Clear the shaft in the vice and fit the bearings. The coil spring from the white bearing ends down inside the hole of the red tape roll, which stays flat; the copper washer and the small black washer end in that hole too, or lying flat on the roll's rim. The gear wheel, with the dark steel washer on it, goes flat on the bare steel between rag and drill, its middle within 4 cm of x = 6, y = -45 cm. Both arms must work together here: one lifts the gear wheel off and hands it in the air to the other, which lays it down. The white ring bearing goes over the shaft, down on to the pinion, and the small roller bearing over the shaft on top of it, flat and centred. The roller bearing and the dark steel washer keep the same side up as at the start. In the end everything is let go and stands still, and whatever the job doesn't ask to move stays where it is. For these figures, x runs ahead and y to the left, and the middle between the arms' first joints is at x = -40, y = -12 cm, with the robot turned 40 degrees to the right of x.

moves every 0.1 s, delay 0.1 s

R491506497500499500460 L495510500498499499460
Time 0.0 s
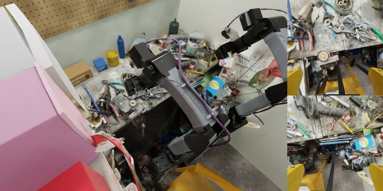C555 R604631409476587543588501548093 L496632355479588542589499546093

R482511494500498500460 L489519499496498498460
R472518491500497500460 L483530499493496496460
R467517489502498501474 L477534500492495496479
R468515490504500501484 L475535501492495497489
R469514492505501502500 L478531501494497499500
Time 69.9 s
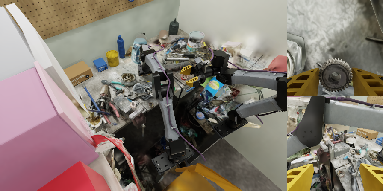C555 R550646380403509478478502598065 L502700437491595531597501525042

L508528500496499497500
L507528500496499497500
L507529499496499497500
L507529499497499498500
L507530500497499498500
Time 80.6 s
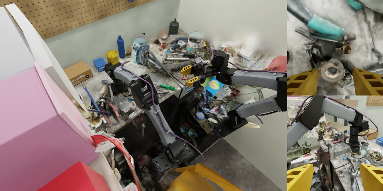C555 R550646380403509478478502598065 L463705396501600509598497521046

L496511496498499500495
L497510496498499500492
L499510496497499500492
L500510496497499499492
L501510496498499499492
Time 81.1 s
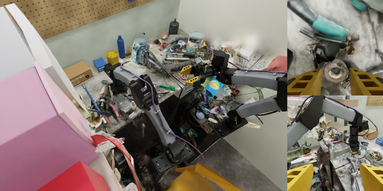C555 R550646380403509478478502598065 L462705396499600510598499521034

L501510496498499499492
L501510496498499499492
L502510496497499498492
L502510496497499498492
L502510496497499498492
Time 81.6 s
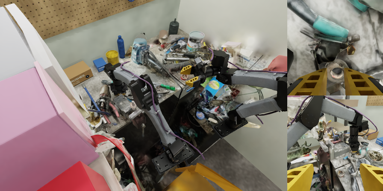C555 R550646380403509478478502598065 L461705396499599510598499521019

L502510496497499498493
L502510496497499498494
L502510496497499498495
L502510496497499498495
L502510496497499498495
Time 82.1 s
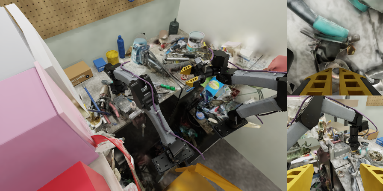C555 R550646380403509478478502598065 L461705396499599510598499521003

L502510496497499498500
L502510496497499498500
L502510496497499498500
L502510496497499498506
L502510496497499498500
L502510496497499498500
L502510496497499498500
L502510496497499498500
L502510496497499498500
L502510496497499498500
L502510496497499498500
L502510496497499498500
L502510496497499498500
L502510496497499498500
L502510496497499498500
L502510496497499498500
L501503497497499498490
L500496499497499498500
L501494499496503498500
L502492499495506499500
L507495498494509498500
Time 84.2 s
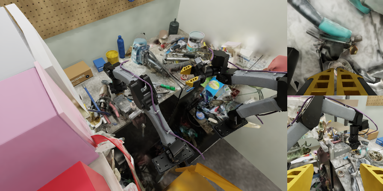C555 R550646381403509478478502598065 L459704396497599510598501521000

L512498498493511497500
L516502499494509495500
L516503500495507495500
L515503501496506496540
L515503501496505496540
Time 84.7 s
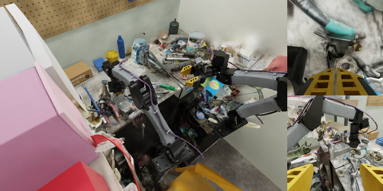C555 R550646381403509478478502598065 L458702396495600508599503516007

L516503502497504495529
L508502501498503497505
L506501501499502498500
L504500502
L504500502
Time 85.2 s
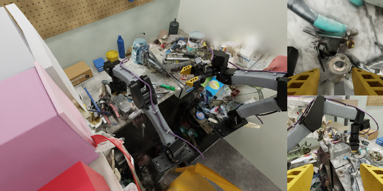C555 R550646381403509478478502598065 L461703395499600504599501513043

L503500503
L503500503
L503500503
L503500503
L502500502
L502500501
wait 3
L503502502
L506503504
L506506504
L506509504
L506512502
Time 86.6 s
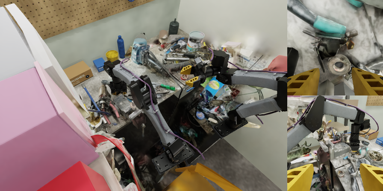C555 R550646381403509478478502598065 L461703396499600505599501512043

L507514500
L507512500
L506511500
L506512500
L507511499
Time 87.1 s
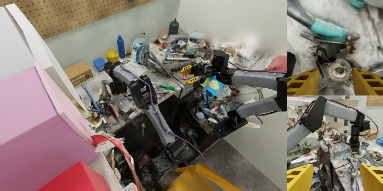C555 R550646381403509478478502598065 L461705396498600505599501512043

L507510499
L507509499
L507509499
L507509499
L507509499
L507509499
L507509499
L507509499
L507509499
L507509499
L507509498
L507509499
L507509499
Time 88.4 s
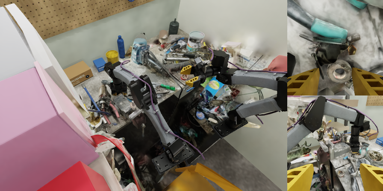C555 R550646381403509478478502598065 L461706396498600505599502512043

L507509498498499498500
L507509498
L507506499
L508502499498499498500
L508499499498499498500
L509496499
L508496500
L508496501
L508496501
L508496500
L507496500
L507496500
L506496499
L503496498
L500496498
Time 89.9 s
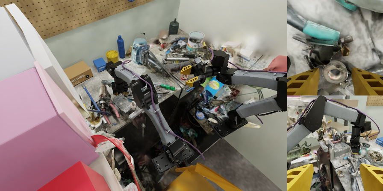C555 R550646381403509478478502598065 L463706397499600504599501511043

L497496499
L497497500
L497498500
L498499499
L498499499
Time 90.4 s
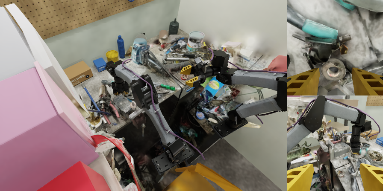C555 R550646381403509478478502598065 L463705397499600504599500512043

hold
L499503500
L499506500
L500506500
L500509500
L500512500
L499511500
L499510500
L499509501
L499509500
L499509500
L500509500
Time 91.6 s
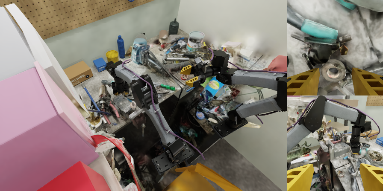C555 R550646381403509478478502598065 L463705397499600504599501512043

L500507500
L501507498
L501507498
L501507498
L501507498
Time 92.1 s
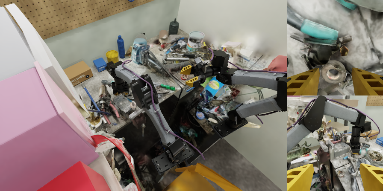C555 R550646381403509478478502598065 L463706397499600504599501512043

L501507498
L501507498
L501506498
L501507498
L501506498
L501504499
L501501499
L500499499
L500496500
L499497501
L499497501
L499497500500501500505
L499497501500501500505
L499497500
L499496501
L499495500
L500496499
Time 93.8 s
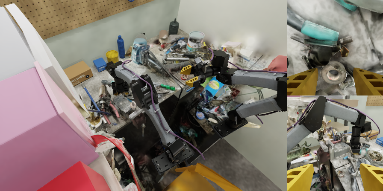C555 R550646381403509478478502598065 L463706397499600505599501512048

L501501498
L501504498
L501507499
L501510499
L501510499
L501510499
L500509499
L500509499
L500507499
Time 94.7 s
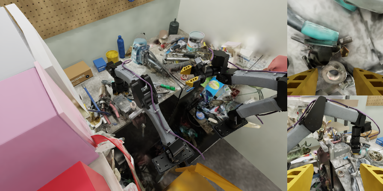C555 R550646381403509478478502598065 L463706397499600504599501512048

L500505500
L500505500
L500504501
L500502503
L499500505
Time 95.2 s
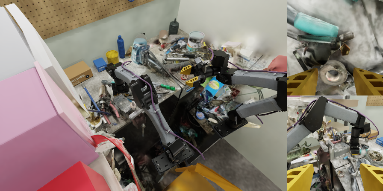C555 R550646381403509478478502598065 L463708396500600502599500512048

L500498504
L500498503
L499498503
L499498502
L499498503
L499498503
L499498502
L499498502
L499498502501500500495
L499498502501500500495
L499498502500500500492
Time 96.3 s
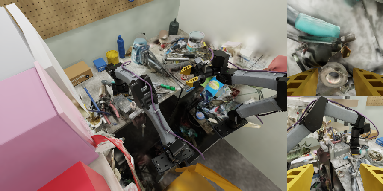C555 R550646381403509478478502598065 L463708396499600503599500512045

L500498501500500500492
L500498500500500500492
L501499498499499500492
L501499498499499500495
L501499498499500500495
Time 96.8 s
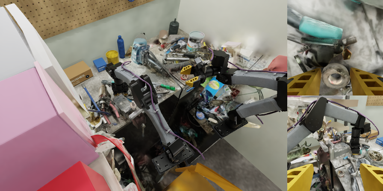C555 R550646381403509478478502598065 L463708397499600504599500512038

L501499497499500500506
L501499498
L501499498
L500499498
L500499498
hold
L501490500
L502481500
L506470504501498500500
L510461506501496500500
L519451505504493502500
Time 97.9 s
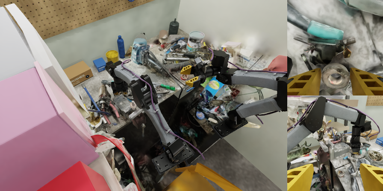C555 R550646381403509478478502598065 L462704398498600506599501513038

L527444504507491503500
L531434488505489501500
L527420477505488501500
L516434479504490501500
L518441466503489500500
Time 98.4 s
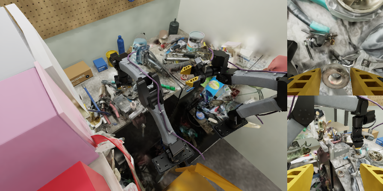C555 R550646381403509478478502598065 L469687398495599511598502522038

L521448457502488499500
L524444448503487499500
L521432447506486502500
L520431444508485503500
L522438440508485502500
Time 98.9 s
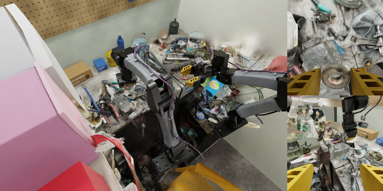C555 R550646381403509478478502598065 L476671386494599513595502532038

L523457441505486501500
L521472445504487500500
L518483454503489500500
L516490459503491500500
L514493463503492500500
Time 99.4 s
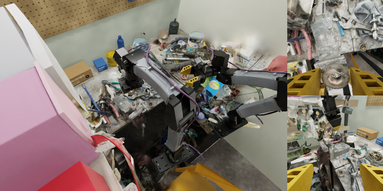C555 R550646381403509478478502598065 L483654364488597519588501547038

L512493468504493501500
L509492475505494502500
L507492480505495503500
L505493485505496503500
L503493488505496503500
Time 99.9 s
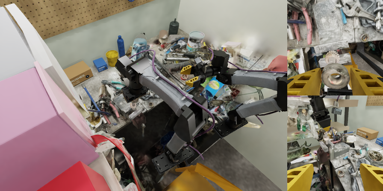C555 R550646381403509478478502598065 L487655354489598519585500552038

L502493490505496503500
L502493490505496503500
L502493490505497504500
L503493490505497504500
L502493492505497504500
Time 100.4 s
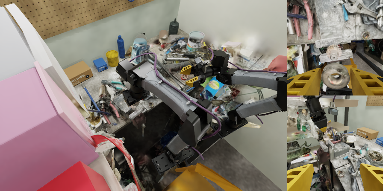C555 R550646381403509478478502598065 L488655350488597520584499555038

L501493495504498503500
L499493497504498503500
L499493498504498503500
L499493499504498503500
L500493499504499503500
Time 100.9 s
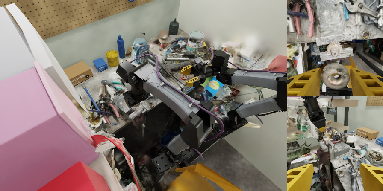C555 R550646381403509478478502598065 L489655348487597520583499556038

L500494499503499503500
L500495499502499502500
hold
hold
hold
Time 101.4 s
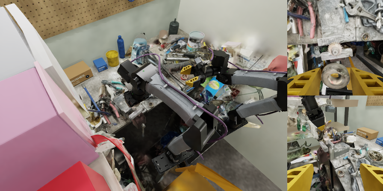C555 R550646381403509478478502598065 L489653348485596523582499557038

hold
L496505505
L493509511
L492513513
L492517513
L494520510
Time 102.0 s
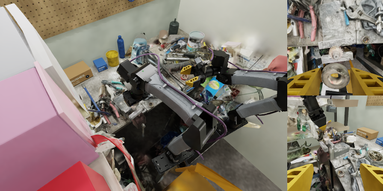C555 R550646381403509478478502598065 L487654350483595525582499558038

L496519507
L497515507
L496512509
L495509510
L495510510
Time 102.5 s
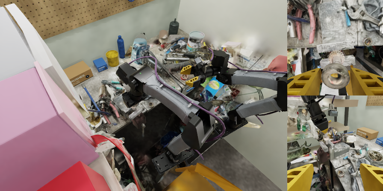C555 R550646381403509478478502598065 L486658351483595525581499558038

L497510509497501498500
L498509507496501498500
L499510506494502496500
L499511506491502495500
L500512505489502493500
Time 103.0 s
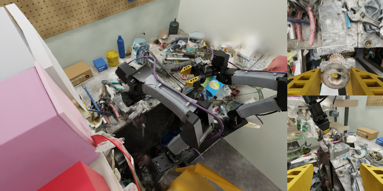C555 R550646381403509478478502598065 L485659353484596525581499558038

L502514501488501492500
L503508498489501494500
L503501497491501496500
L503498497493501498500
L503500497493501498500
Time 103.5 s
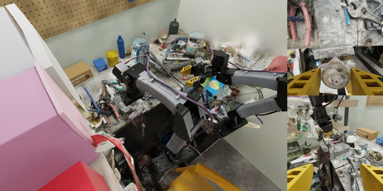C555 R550646381403509478478502598065 L484662354490598519581497558038

L503501497494502499500
L503501498494502499500
L502501498495501499500
L501500498496501499500
hold
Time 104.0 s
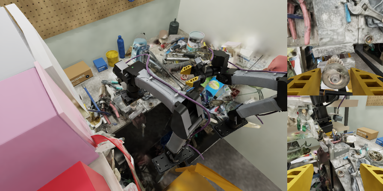C555 R550646381403509478478502598065 L485662354492599514582498558038

hold
hold
hold
hold
L500501501499500499500
L500502501498500498500
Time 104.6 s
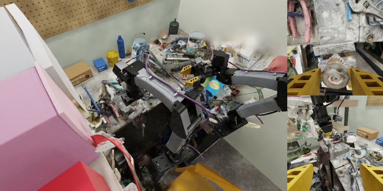C555 R550646381403509478478502598065 L485662353492599513582499558038

L500503501496500497500
L500504500494500496500
L501506499494500496500
L502509497494500496500
L502507498497500498500
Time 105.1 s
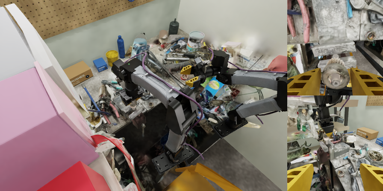C555 R550646381403509478478502598065 L485664354496600507582499557038

L502504498
L502502498499499499516
L501501498499499499516
L501502498499499499511
L501502498
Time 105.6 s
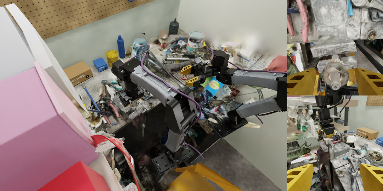C555 R550646381403509478478502598065 L485665354497600506582499557054

L501501498
L501502498
L501490498
L501478499500500500500
L502462503506500505500
L504453505511500510500
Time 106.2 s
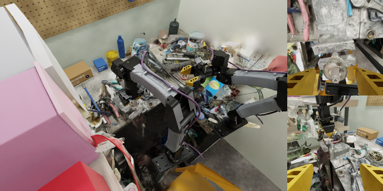C555 R550646381403509478478502598065 L485661354497600506582499557054

L515463514510505508500
L524469523509511506500
L524478524507512504500
L524489527505512501500
L524496529503512500500
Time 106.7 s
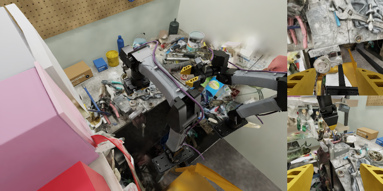C555 R550646381403509478478502598065 L491651362491599515588501548054

L527500534502513498500
L520503528501510498500
L519510526499511497500
L520514527498513497500
L523516531498515496500
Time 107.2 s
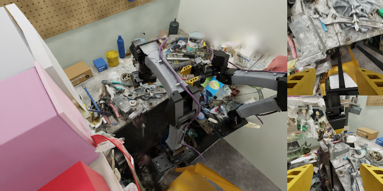C555 R550646381403509478478502598065 L499652371494599515594501535054

L522525528501517497500
L520531523504519498500
L518535519506519499500
L514537518509519500500
L511535518512519500500
